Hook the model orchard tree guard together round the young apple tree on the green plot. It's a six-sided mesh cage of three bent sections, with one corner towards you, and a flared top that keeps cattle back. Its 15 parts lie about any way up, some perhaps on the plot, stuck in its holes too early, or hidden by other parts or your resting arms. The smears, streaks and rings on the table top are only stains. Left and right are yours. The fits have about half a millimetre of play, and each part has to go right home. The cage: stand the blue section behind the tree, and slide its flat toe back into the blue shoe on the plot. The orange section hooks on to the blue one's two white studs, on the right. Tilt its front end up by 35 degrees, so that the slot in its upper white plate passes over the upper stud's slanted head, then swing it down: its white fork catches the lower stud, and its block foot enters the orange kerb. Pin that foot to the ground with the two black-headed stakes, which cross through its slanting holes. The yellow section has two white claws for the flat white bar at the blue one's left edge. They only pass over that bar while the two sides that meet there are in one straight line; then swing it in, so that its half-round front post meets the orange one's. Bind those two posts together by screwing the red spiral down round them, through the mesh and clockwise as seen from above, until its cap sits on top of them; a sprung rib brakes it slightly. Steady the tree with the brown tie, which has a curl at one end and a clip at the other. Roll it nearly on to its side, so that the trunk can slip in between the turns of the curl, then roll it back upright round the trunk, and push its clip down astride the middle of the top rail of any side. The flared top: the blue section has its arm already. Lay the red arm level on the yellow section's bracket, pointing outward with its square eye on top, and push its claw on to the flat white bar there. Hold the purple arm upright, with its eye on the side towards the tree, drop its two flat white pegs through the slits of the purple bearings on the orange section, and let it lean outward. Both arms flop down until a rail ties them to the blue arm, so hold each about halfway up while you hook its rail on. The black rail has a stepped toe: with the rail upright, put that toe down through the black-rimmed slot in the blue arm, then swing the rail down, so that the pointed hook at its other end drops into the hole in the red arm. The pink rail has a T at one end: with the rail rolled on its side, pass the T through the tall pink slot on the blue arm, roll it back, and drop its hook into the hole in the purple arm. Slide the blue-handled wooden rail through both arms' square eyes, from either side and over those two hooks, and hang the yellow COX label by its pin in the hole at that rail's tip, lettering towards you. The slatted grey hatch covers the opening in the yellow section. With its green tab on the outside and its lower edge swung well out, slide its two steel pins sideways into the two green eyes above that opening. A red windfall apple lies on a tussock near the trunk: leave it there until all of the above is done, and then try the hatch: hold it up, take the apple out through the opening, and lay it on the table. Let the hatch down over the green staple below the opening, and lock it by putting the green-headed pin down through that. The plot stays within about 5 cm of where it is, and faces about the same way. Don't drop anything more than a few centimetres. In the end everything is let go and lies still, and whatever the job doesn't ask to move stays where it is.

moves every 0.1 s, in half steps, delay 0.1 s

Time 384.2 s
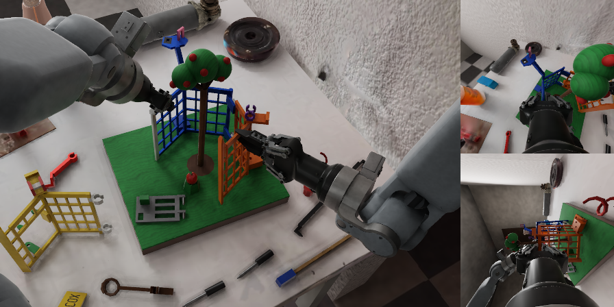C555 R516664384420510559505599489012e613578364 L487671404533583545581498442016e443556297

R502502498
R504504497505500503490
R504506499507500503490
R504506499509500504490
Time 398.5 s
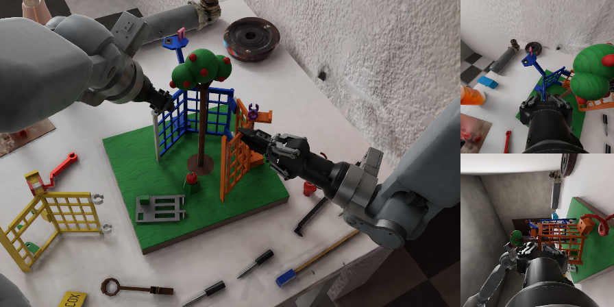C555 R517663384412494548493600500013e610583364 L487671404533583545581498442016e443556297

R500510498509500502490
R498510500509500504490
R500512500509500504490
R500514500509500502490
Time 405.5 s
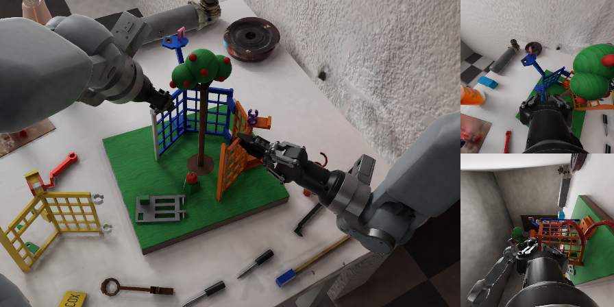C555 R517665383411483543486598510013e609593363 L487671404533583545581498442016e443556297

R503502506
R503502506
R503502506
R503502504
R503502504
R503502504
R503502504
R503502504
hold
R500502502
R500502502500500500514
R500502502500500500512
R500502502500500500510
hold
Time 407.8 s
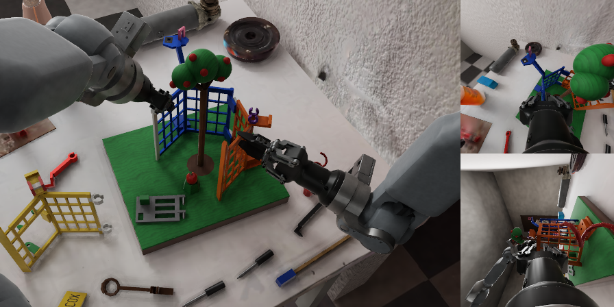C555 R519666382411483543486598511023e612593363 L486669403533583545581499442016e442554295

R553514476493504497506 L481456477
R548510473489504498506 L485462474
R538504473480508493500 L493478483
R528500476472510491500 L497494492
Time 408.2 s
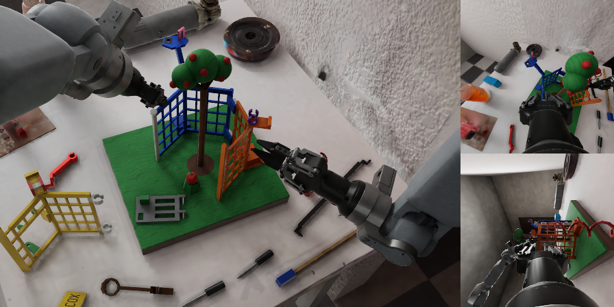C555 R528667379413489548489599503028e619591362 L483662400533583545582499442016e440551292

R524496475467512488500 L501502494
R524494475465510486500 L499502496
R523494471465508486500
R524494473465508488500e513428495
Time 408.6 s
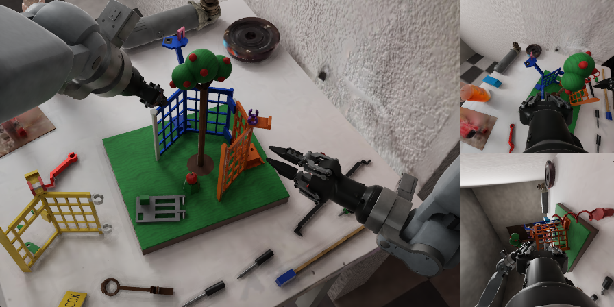C555 R533667374418513555499597476029e625578361 L484663400533583545581499442016e440550291

R513498471465506488500e501430496
R502502469465502486500
R494504469465500488500
R491504471465500488500
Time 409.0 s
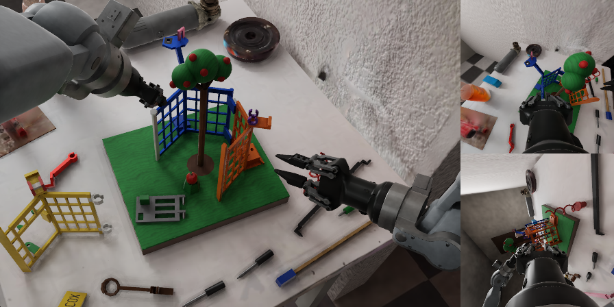C555 R534669369421534551507588452029e626565360 L484663400533583545581498442016e440550291

R489506472465498488500e484434491
R486504470466496490500e482434489 Le507490503
R490506467466494492500 Le509490502
R490504469466492492500 L504498501
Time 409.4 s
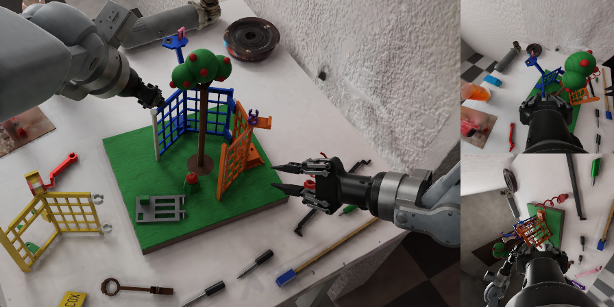C555 R532670363423549540513574434029e625554358 L483663399533583545582498442016e440550291

R493506471466490494500 L504498501
R491504471467490496500 L504498501
R491524471467490496500 L504498501
R486538466469488498500 L504498501
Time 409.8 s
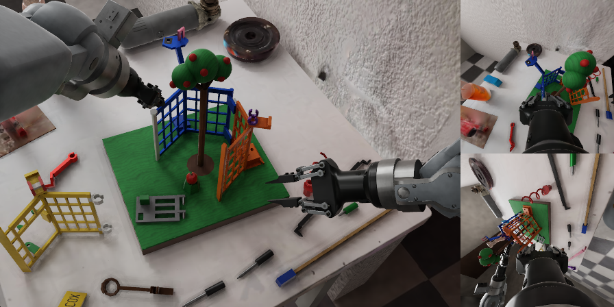C555 R530673356422560520520553418029e624548356 L483663399533583545582499442016e440549291

R484550460467486500500 L504500501
R486554456467484500500
R488556457468484502500
R488556457468484504500e508574519
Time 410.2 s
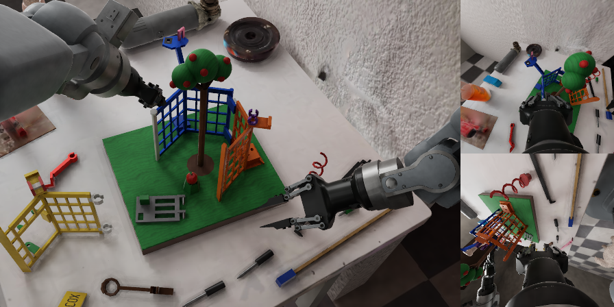C555 R527683345421561493531530410029e622557359 L483663399533583545581499442016e441549291

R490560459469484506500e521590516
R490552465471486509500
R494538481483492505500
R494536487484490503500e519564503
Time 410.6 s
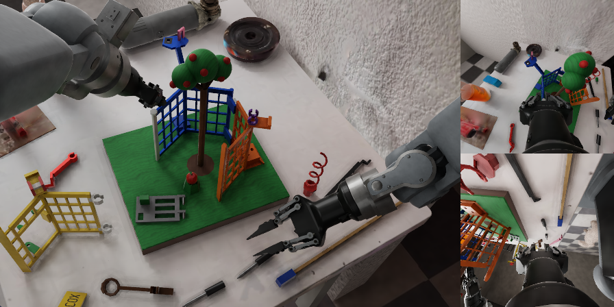C555 R525691339419555477537517409029e623569361 L483663400533583545581499442016e441549291

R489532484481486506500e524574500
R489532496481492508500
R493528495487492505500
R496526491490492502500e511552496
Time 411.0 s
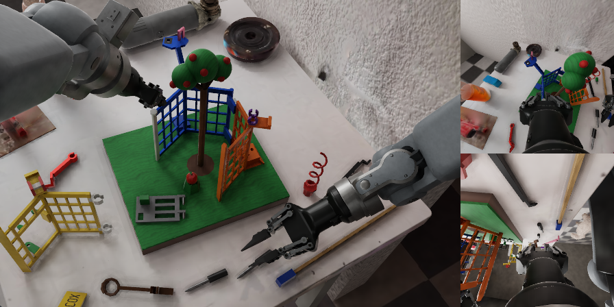C555 R524697336420547464544507411029e625580362 L483663399533583545581498442016e441549291

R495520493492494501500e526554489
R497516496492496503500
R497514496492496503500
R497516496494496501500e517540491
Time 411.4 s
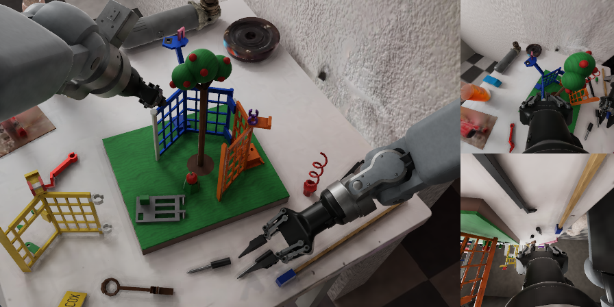C555 R523700335421543457548503413029e627589360 L483663399533583545581498442016e441549291

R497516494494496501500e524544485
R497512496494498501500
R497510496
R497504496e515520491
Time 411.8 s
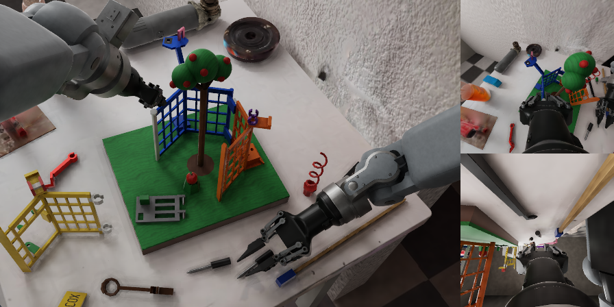C555 R523702335421542455550500413029e629594359 L483663399533583545581498442016e441549291

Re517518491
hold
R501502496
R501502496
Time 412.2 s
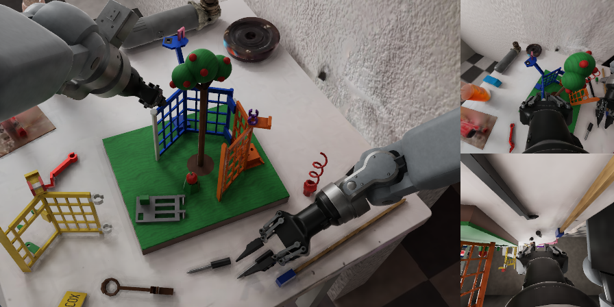C555 R522702334421542455550500413029e632595358 L483663399533583545581498442016e441549291

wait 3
R506498513501508496500
R509496525502516491500
R509492529504516491500e551496480
R505492513503508495500e543508480
R502490512502508500500
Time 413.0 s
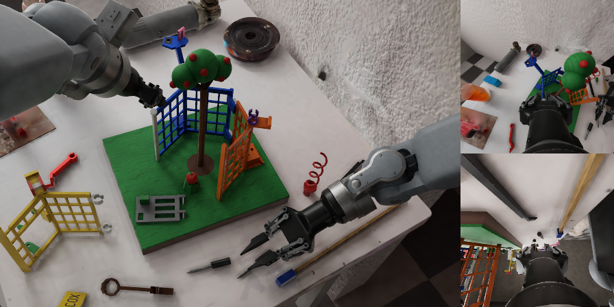C555 R524701339420547463542500409029e637594356 L483663399533583545581498442016e441549291

R504496509502508498500
R505496513501510496500
R503494514501508496500e524502487
R502494512501506496500e524504485
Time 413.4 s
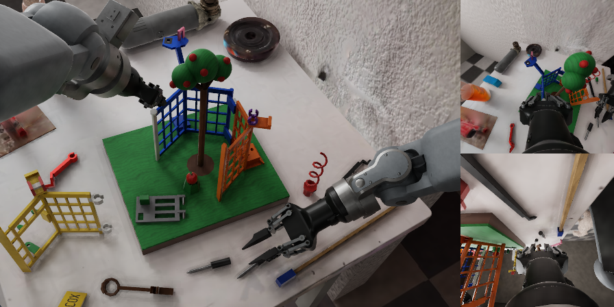C555 R525701341420550468537500407029e642594354 L483663399533583545581498442016e441549291

R502494512502508498500
R502496510502508498500
R503498506
R501496504
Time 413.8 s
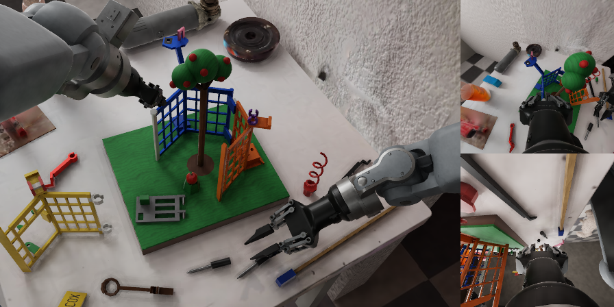C555 R526700342419552472532499405029e644594352 L483663399533583545581498442016e441549291

R499498504
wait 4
R481510495
R466520490
R471520487
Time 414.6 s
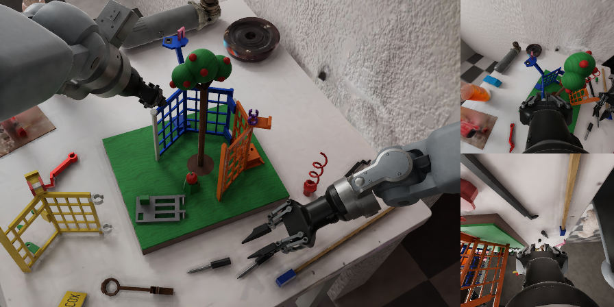C555 R522702342419552472532500405029e643595353 L483663399533583545581498442016e441549291

R478516492
R479516494
R480514491
R485512495e494516499
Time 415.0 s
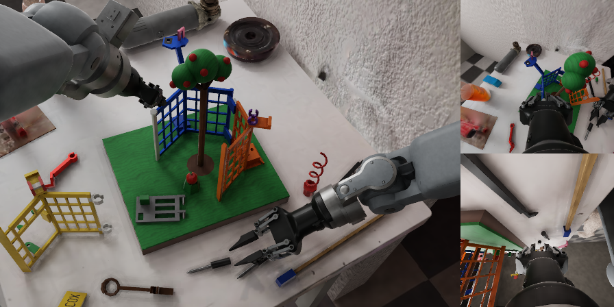C555 R518704340419552472532500405029e638598354 L483663399533583545581498442016e441549291

R489510498e497514496
R489508496
R491508496
R491508498
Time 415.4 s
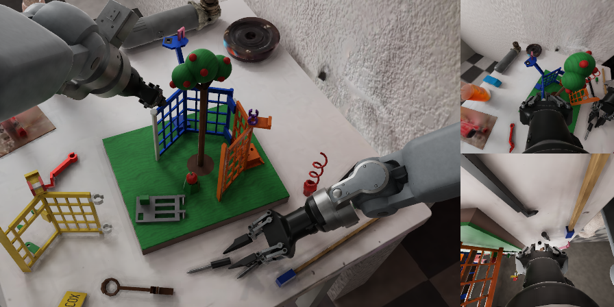C555 R515706339419552472532500405029e637600355 L483663399533583545581498442016e441549291

R494506499
R494506499
R496504499
R498504498502500500471
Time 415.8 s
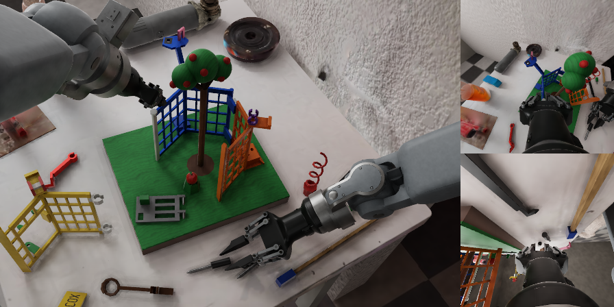C555 R514707339419552472532500405029e636601355 L483663399533583545581498442016e441549291

R500502500502500500471
R499500496500500500481
R499500496500500500488
R500500498500500500488
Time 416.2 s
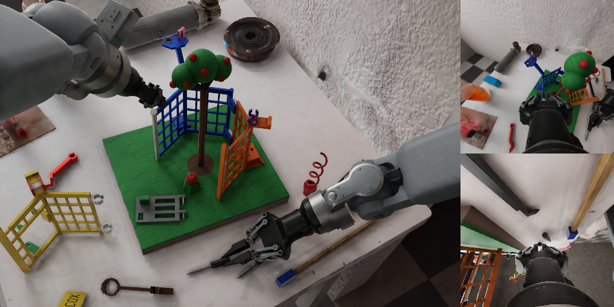C555 R514707339419552473532501405013e636601355 L483663399533583545581498442016e441549291

R500500498500500500488
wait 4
R502470498
R502440500
R498452502
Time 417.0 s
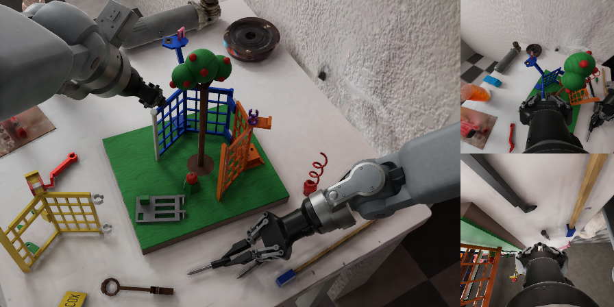C555 R515702339420553473532500405013e638599354 L483663399533583545581498442016e441549291

R508464509487506505490
R521466514475514507490
R530472529471520509490
R531482527470520512490
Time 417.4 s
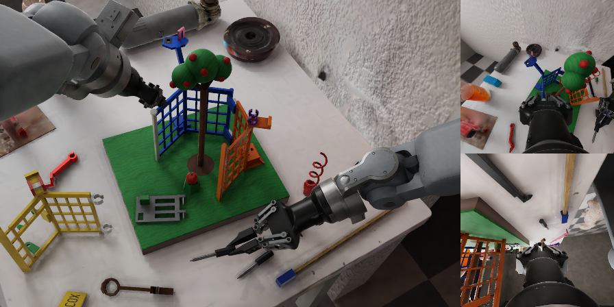C555 R518694342414543473523485404013e644597351 L483663399533583545581498442016e441549291

R534490528469520510490
R534490528469520510490e537524469
R529490525473516509490e533524469 L503486473503500504500
R527492524477514508490 L506474446505502507500
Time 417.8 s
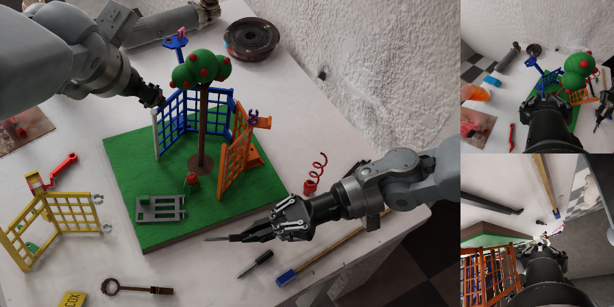C555 R523691346408531476513466407013e650600347 L483661397531583546582501442016e439546288

R522490520481514508490 L512468431506504509500
R524492520479514508490 L530488431505504513500
R526490518477514508490 L544500433503506516500
R524494520481512506490 L551506434501506514500
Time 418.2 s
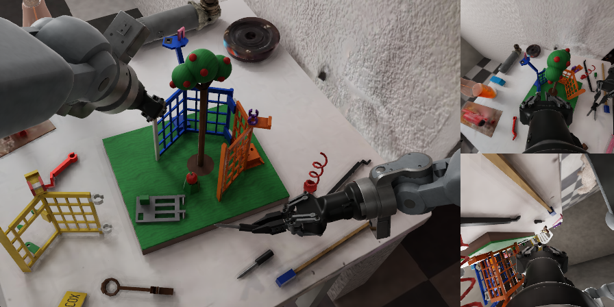C555 R527689349405523480507454412013e653603344 L487658387525583549580511441016e438540283

R522494518481512506490e520518478 L548510440501504516500
R520492519479512508490e520520476 L554518441500502520500
R522492518479512508490 L556520441498502521500
R519494515479514508490 L554518439496502521500
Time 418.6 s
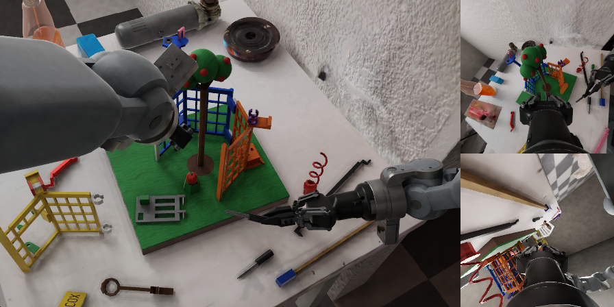C555 R531686353402514486503440420013e656606340 L497661375512586549578523441016e444535285

R515494514477514508490 L547518436494500523500
R514498508479512506490 L544516441494500521500e562472537
R510498508481512506490 L545520447496498521500e567482544
R507496505479512508490 L546524453496498521500
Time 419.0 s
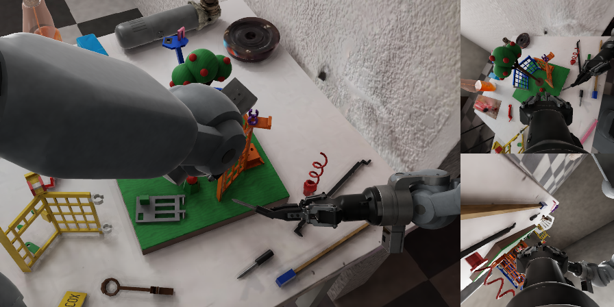C555 R533685355400507494499428430013e658608338 L505665365496588547575534443016e456532293

R502496502479510508490 L554530449493498518500
R500498502479510508490 L551530456495498517500
R500498502477512508490e507520482 L554532460495498517500e549544558
R500500500479512508490e509520482 L554532460495498517500e539560556
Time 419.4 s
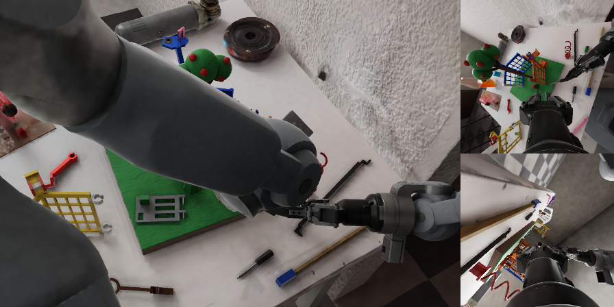C555 R533684355400502500498419441013e658610336 L514670357485589544572541443016e466534302

R500496500475514509490 L534520475498498509500
R500492500470516512490 L513504495
R497492496468516512490 L496498503e472526501
R497494496468516512490 Le465532500
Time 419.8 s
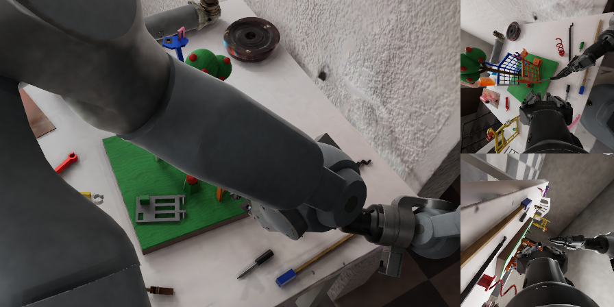C555 R533683356401496512498409459013e659614333 L518672354481588543570543443016e469541307

R496492499468516512490
R498494498466516512490
R497492496468516514490
R497492496468516514490 Le482516499
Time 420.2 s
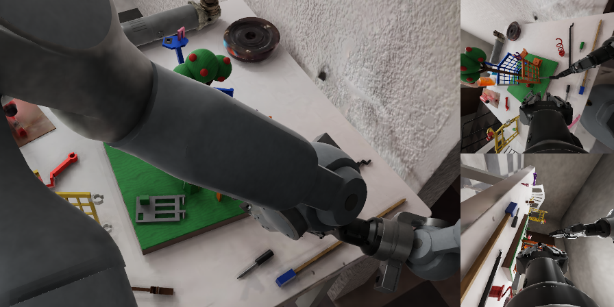C555 R533682357404492526503402482013e660616331 L518673354481588543571543443016e466544307

R495492497468516512490 Le482520499
R496490499468516512490
R496492499466516512490e510516476
R498492500466516512490e509518474
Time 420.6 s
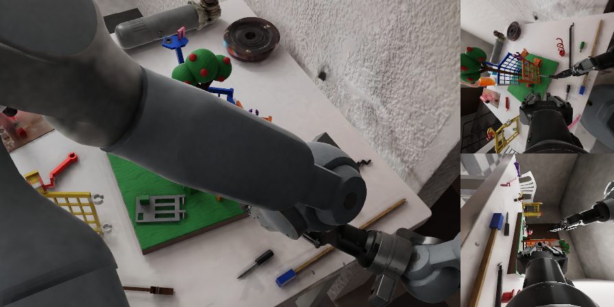C555 R532681358408492539511401505013e661619328 L518673354481588543571543443016e464546307

R501492506468518512490
R502494510468518512490
R501494514468516512490 Le490510500
R501494516468516514490 Le490510500
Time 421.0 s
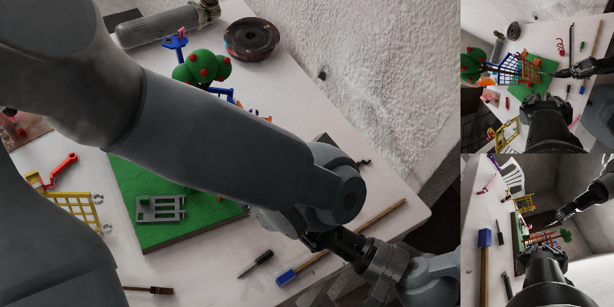C555 R533680360415496552521406526013e662621324 L518672354481588543570543443016e464547307

R504492520468516514490
R504494520468516512490
R504492524468514512490
R504492524468514512490
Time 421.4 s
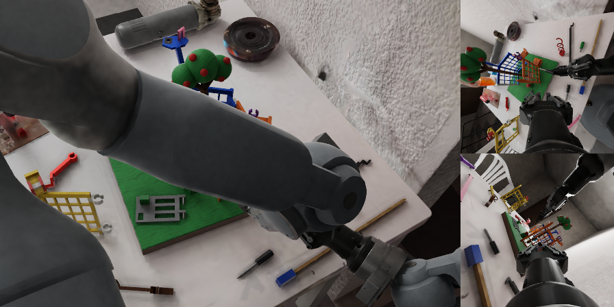C555 R534679365422502562533417545013e663622323 L518673354481588543571543443016e463548307

R505492526468516512490
R504492524468516514490e509504484
R504492524468514514490e509502484
R507494525468516512490
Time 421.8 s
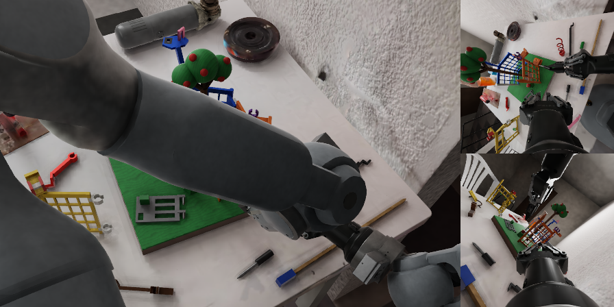C555 R535679371429512569546433559013e664621322 L518673354481588543571543443016e463548307

R505490528468516512490
R505492526468514514490
R503490528470514514490
R502490530470514514490
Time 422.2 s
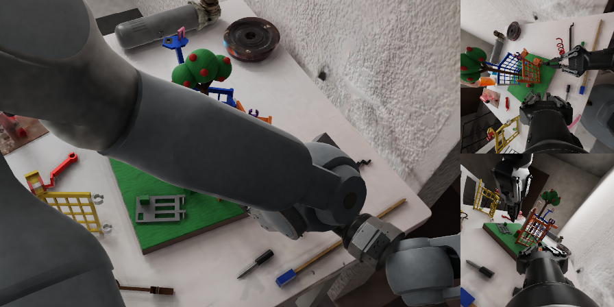C555 R536679376435523572558454567013e665620321 L518673354481588543571543443016e463548307

R497488529470514514490
R495490529470516512490
R491490528468514512490
R486488525468514514490e493512497
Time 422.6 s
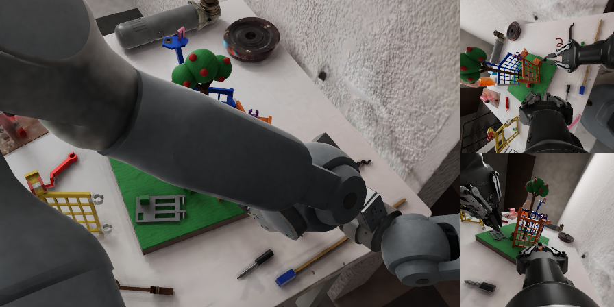C555 R535679382441537572570479568013e665621322 L518673354481588543571543443016e463548307

R491488526474514513490e493514495
R490494520478510512490
R493498518479508508490
R499496514491506504490
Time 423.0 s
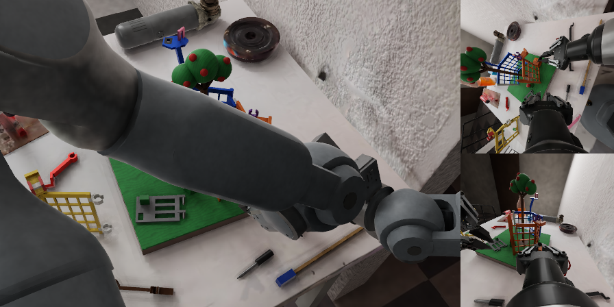C555 R534679385443545569575495565013e664622322 L518673354481588543571543443016e463548307

R498492513494504503490
R498500511489504504490
R495496515487506506490
R497496517487506506490
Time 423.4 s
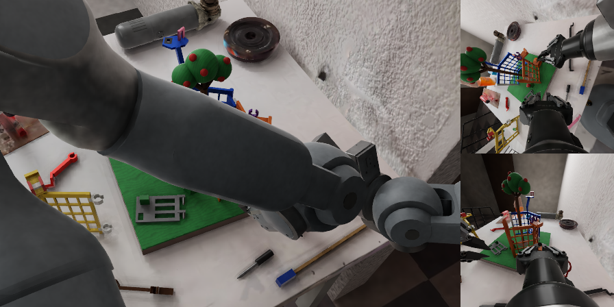C555 R533678387443547567577503563013e663622323 L518673354481588543571543443016e463548307

R499498514489506504490
R500498512494504501490
R499498506
R503500504
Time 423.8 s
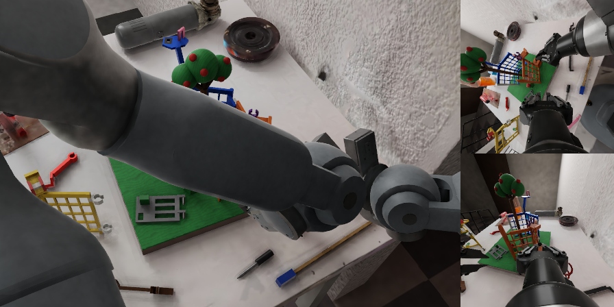C555 R533678388444550566579508561013e662622324 L518673354481588543571543443016e463548307

R503500504
R503500504
R503500504
R503500504
R503500504
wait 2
R502500502493500493490
R503500504486498488490
R495486507484496489490
R497488505483498487490
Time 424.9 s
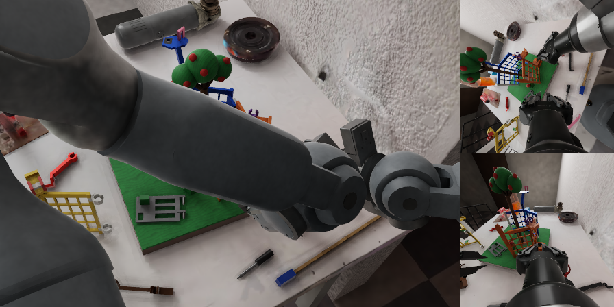C555 R534679388449562559579507561013e661622326 L518673354481588543571543443016e463548307

R495488505493498493490
R492490503
hold
hold
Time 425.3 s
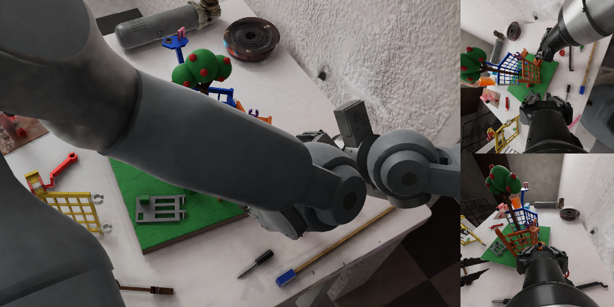C555 R533677389449564558579507561013e659621328 L518673354481588543571543443016e463548307

hold
R500502498
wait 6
R500502498
hold
hold
hold
hold
R496504501
R496508503
R496510503
R497510505
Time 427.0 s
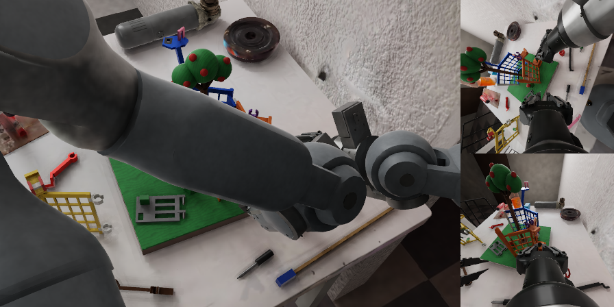C555 R533678389449564558578507562013e659622328 L518673354481588543571543443016e463548307

R494508503
R497508505
R497508505e496492511
R497510505e496490513
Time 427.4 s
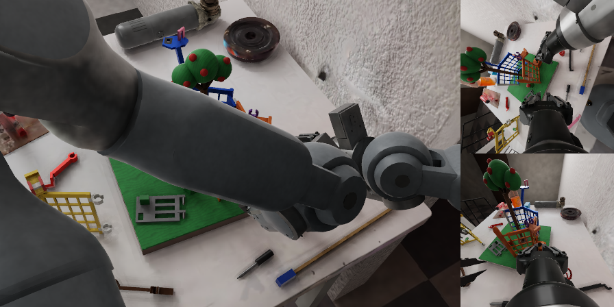C555 R531680389449564557578508562013e658622328 L518673354481588543571543443016e463548307

R499504504
R501504504
R502502502
R502502502
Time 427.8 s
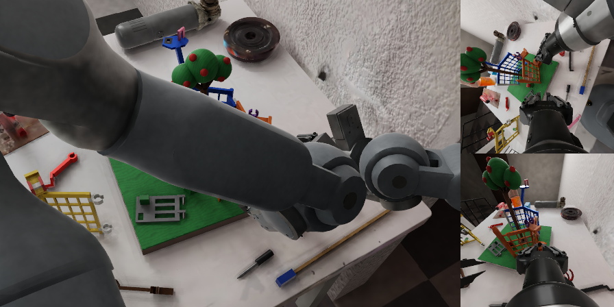C555 R531680390449564558578507562013e657622330 L518673354481588543571543443016e463548307

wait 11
R498506502
R497510505
R496510503
R496514501
R500500500
R500500500
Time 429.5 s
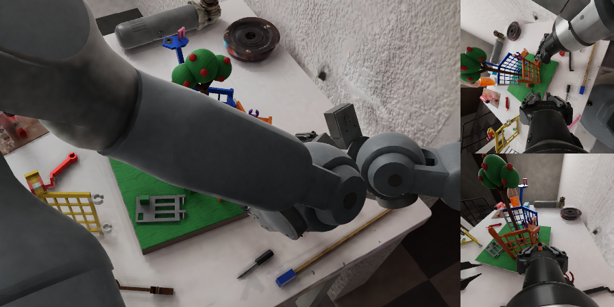C555 R531682391449564558579507561013e657622330 L518673354481588543571543443016e463548307

hold
hold
hold
R496500499502502502490
